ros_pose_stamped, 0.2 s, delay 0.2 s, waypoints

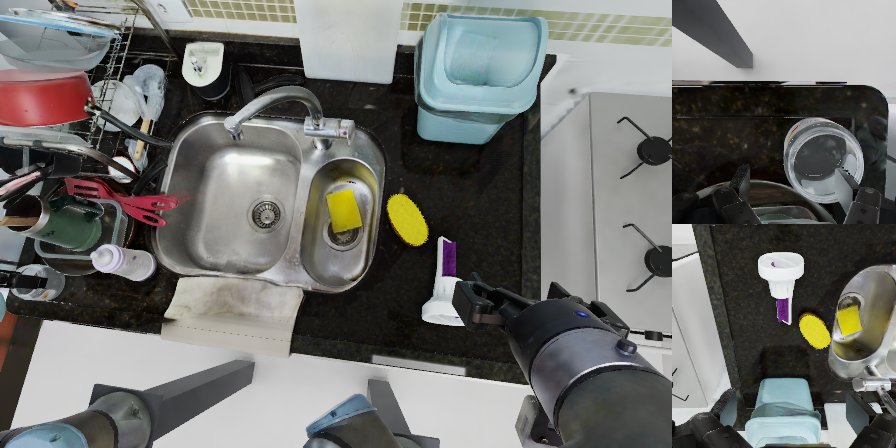R 364 -368 427, 47 -1 -88, 3 100 0, 88. L 286 542 102, 0 0 -100, 0 100 0, 72. Camera 303 -196 887, 23 9 -97, 13 -99 -6
right_pose: {position: {x: 0.3639, y: -0.3679, z: 0.4269}, orientation: {x: 0.013, y: 0.970, z: -0.004, w: 0.241}}
right_gripper: {position: 0.0876}
left_pose: {position: {x: 0.2865, y: 0.5417, z: 0.1018}, orientation: {x: -0.001, y: 1.000, z: -0.002, w: 0.002}}
left_gripper: {position: 0.0716}

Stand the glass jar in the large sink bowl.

left_pose: {position: {x: 0.2847, y: 0.5436, z: 0.0760}, orientation: {x: -0.001, y: 1.000, z: -0.003, w: 0.002}}
left_gripper: {position: 0.0338}
